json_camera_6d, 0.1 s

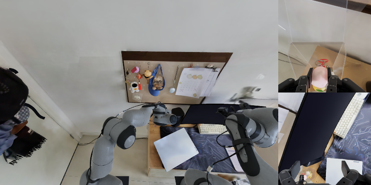R 582 188 787, 0 25 97, 42 88 -23, 89. L 196 266 1171, -19 17 97, 94 -24 22, 34. Camera 1153, -2 -70 -71
{"right": {"position": [0.582, 0.188, 0.787], "rotation": [0.906, -0.411, 0.104, 0.424, 0.875, -0.232], "gripper": 0.089}, "left": {"position": [0.196, 0.266, 1.171], "rotation": [-0.270, -0.956, 0.115, 0.945, -0.240, 0.223], "gripper": 0.034}}

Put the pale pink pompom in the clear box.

{"right": {"position": [0.582, 0.188, 0.787], "rotation": [0.906, -0.411, 0.104, 0.424, 0.875, -0.232], "gripper": 0.090}, "left": {"position": [0.197, 0.266, 1.171], "rotation": [-0.271, -0.956, 0.115, 0.945, -0.242, 0.220], "gripper": 0.005}}
